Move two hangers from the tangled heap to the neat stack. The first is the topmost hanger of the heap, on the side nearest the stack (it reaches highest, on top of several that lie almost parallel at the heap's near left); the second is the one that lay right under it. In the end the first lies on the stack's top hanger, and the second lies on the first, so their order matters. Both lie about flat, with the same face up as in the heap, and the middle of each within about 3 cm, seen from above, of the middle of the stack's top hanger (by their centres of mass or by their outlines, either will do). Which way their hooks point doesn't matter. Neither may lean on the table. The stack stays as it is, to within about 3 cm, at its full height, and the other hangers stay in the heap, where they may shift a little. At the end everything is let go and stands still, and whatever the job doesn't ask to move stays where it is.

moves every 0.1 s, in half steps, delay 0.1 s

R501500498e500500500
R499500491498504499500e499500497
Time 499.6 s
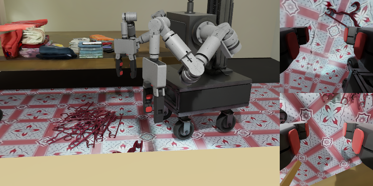C520 R473669798504600498414504551106e483606846 L518658585499600500465500594106e564595571

R497504484498512499500e498500495
R498506476498516499500e496500492
R499506470497520497500e495500490
R497508467498526495500e496500488
R497510463498532495500e494502487
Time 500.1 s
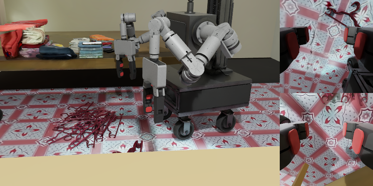C520 R473671794507600497425507566106e482606844 L518658585499600500465500594106e564595571

R497512456498534495500e495502485
R496514454498538493500e495502485
R495514451498542493500e494502483
R494516449498546493500e494502483
R493520446499548491500e494502481
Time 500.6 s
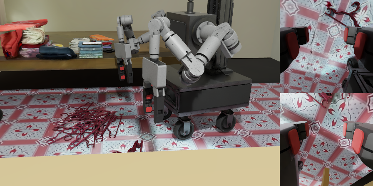C520 R472675782512599492457512589106e481607840 L518658585499600500465500594106e564595571

R489522445501552492500e493500478
R487522444501554492500e493500478
R487524444501554492500e494500476
R484526445504556491500e492500476
R482528446505558491500e493500474
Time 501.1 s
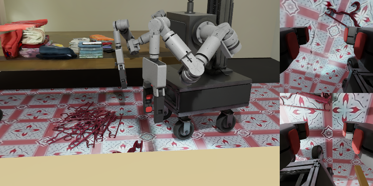C520 R469682769515598488509511599106e480607835 L518658585499600500465500594106e564595571

R479528447505558493500e495500474
R478530449505558493500e494500476
R475532452505558493500e495500474
R473532453507558494500e495500474
R472532455507556494500e495498473
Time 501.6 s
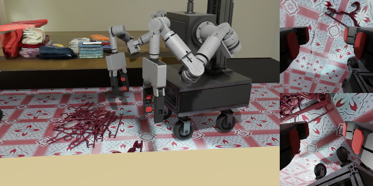C520 R463691758515598486562502579106e478607829 L518658585499600500465500594106e564595571

R471532457506556496500e496500475
R470532461505556498500e498500478
R468532465505552498500e497500480
R467530468505550498500e498500478
R468528471503548499500e499500480
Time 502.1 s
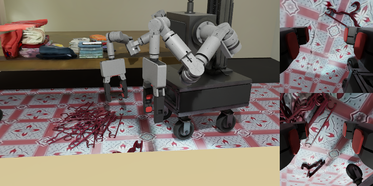C520 R455700749511598486593495537106e477607822 L518658585499600500465500594106e564595571

R470526472503546499500e498500482
R471526476504542500500e498498478
R472524479504538501500e499498480
R472520479502534501500e499500485
R475516482500530500500e499500485
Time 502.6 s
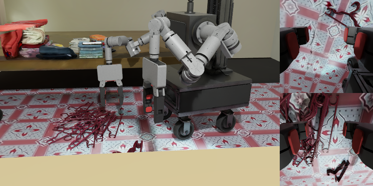C520 R448708745506599486600493498106e477607818 L518658585499600500465500594106e564595571

R478514485501526503500e500500489
R482512487501522503500e500500489
R483508487499518502500e499500491
R487504489499512502500e500498494
R495500492e500498496
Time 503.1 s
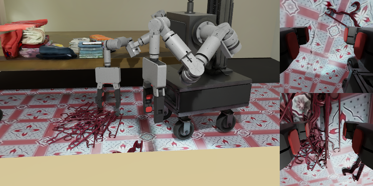C520 R443711743503599487597494478106e477607815 L518658585499600500465500594106e564595571

R499498491e499500497
R498498493
R498496493
R498496493
R500498494
R500498496
hold
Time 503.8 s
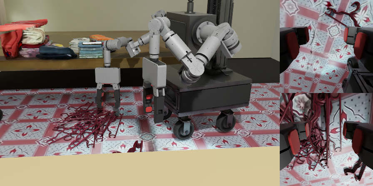C520 R443711742502599486597495478106e477607815 L518658585499600500465500594106e564595571

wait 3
R501508496
R502516494
R503516493
R502514494
R502512494
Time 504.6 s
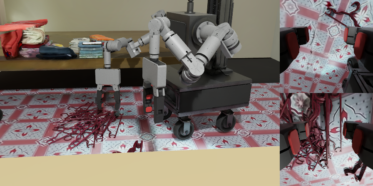C520 R443714741502599486597495478106e478608813 L518658585499600500465500594106e564595571

R501512496e512518490
R501512496e513520488
R503512497
R501508496
R501506498
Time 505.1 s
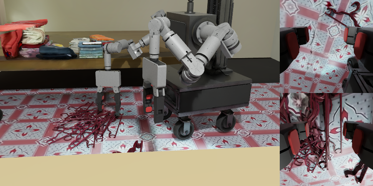C520 R444717740502599486597495478106e479610812 L518658585499600500465500594106e564595571

R501506498
R501508498
R501506498
R501506498
R500506500e509512493
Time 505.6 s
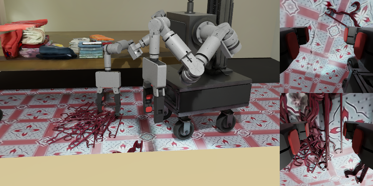C520 R443718739502599486597495478106e480611811 L518658585499600500465500594106e564595571

R500504500e509512493
R503504499
R501506498
R500506500
R500504500
